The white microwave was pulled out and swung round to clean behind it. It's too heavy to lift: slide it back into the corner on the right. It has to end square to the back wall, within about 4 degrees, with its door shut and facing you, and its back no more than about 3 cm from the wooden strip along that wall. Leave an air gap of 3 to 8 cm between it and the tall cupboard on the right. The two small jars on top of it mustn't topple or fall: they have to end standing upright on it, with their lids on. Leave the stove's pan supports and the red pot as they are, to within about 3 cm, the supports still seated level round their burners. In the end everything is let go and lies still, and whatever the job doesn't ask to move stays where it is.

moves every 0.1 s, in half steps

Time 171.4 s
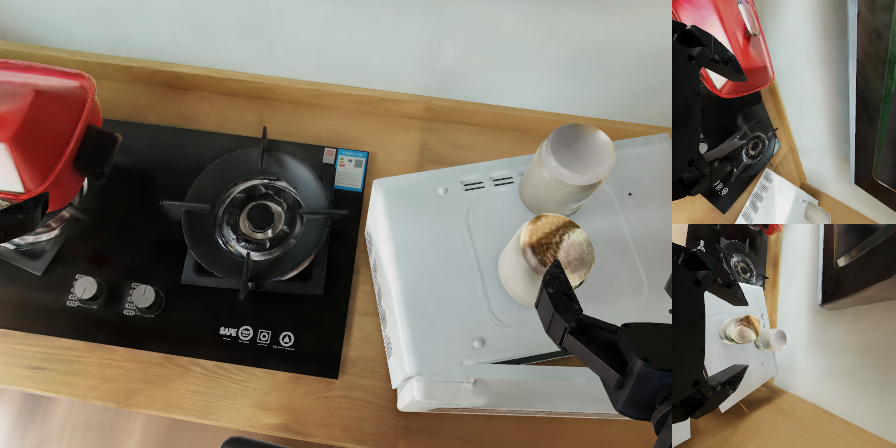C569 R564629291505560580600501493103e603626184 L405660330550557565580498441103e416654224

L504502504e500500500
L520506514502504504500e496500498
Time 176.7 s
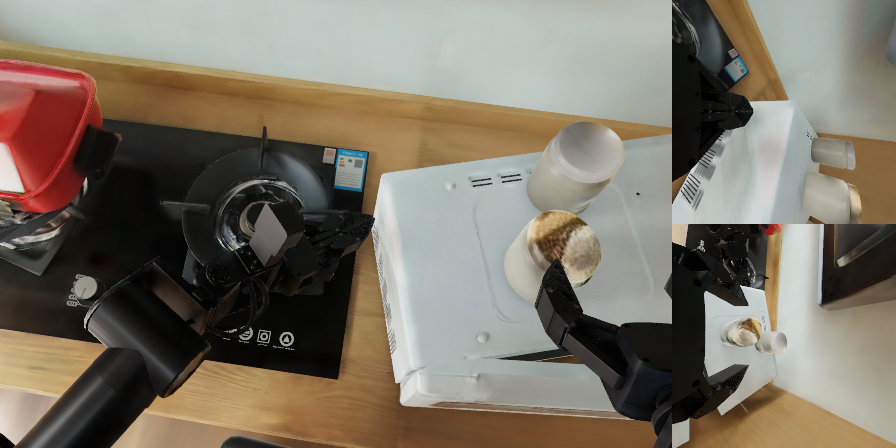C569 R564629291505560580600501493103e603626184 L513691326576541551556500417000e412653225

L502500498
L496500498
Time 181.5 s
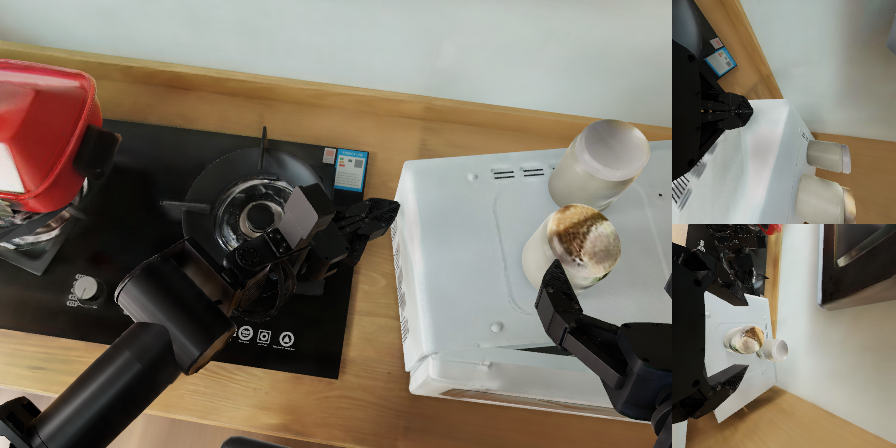C569 R564629291505560580600501493103e603626184 L522688330577539551555500417000e415654233

L500524444503508494500e486500457
L499538412503510492500e480498438
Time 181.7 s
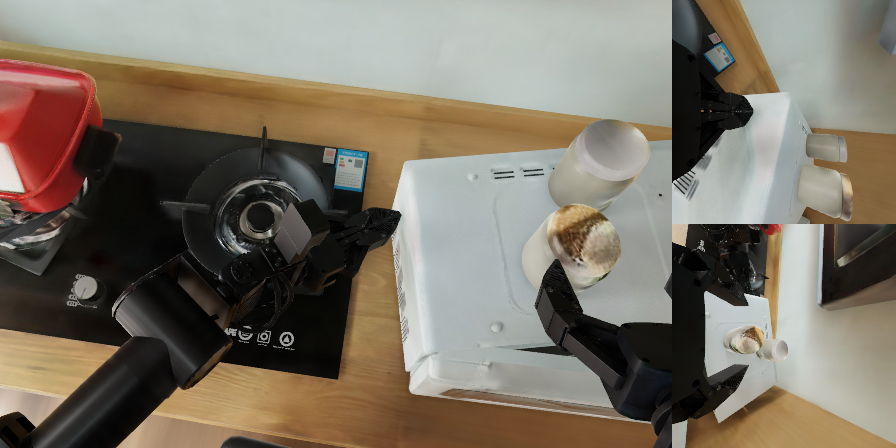C569 R564629291505560580600501493103e603626184 L522689324580535550553501415000e414654228

L496548382501514494500e474494422
L492548358501516494500e471488412
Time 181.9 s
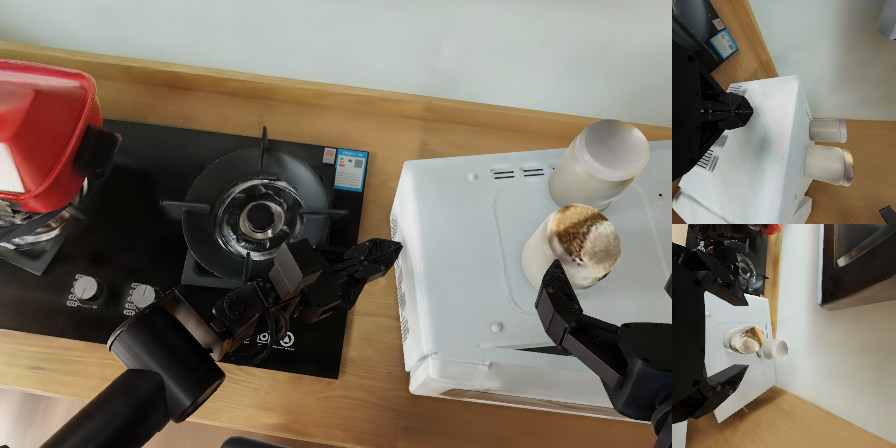C569 R564629291505560580600501493103e603626184 L522692312583531546548501412000e411653221

L490542342503518490500e469480407
L489536328501520490500e469474407
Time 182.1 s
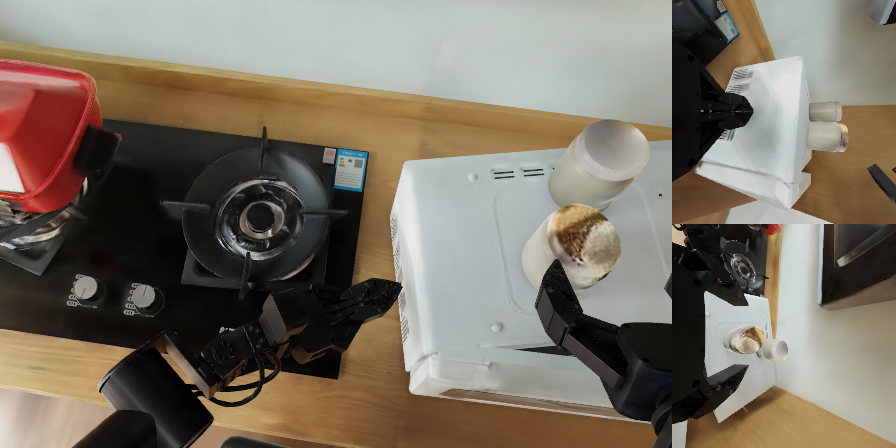C569 R564629291505560580600501493103e603626184 L522693301587526542543502410000e409652214

L488528324499520492500e469468413
L489512332501520490500e472466420
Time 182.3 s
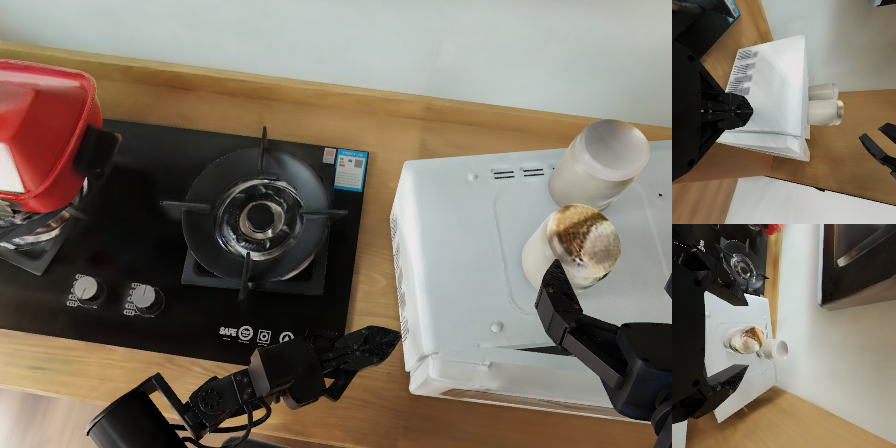C569 R564629291505560580600501493103e603626184 L521694280592521534535502406000e405648204

L489504350499518492500e477466434
L488504383497514494500e481472450
